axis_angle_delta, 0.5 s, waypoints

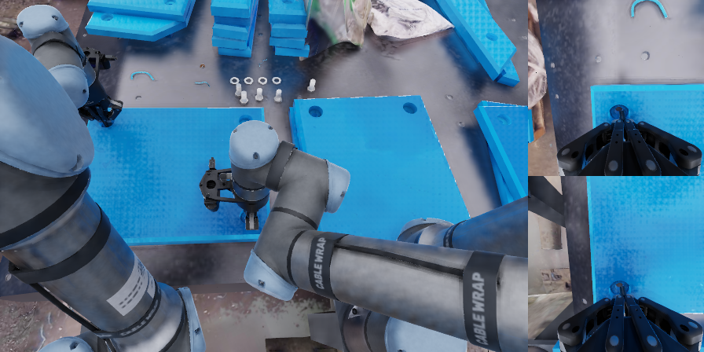R 284 -22 47, -5 0 -100, 100 -5 -5, 0. L 576 346 37, -4 1 -100, -5 -100 -1, 0. Camera 61 6 753, 41 -9 -91, -10 -99 5

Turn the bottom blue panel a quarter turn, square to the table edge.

right position: 0.0 -4.2 0.2; rotation: 0.42 -0.91 -0.02 0.2; gripper: 0.0
left position: -0.2 -4.4 0.2; rotation: -0.89 0.41 -0.22 0.4; gripper: 0.0
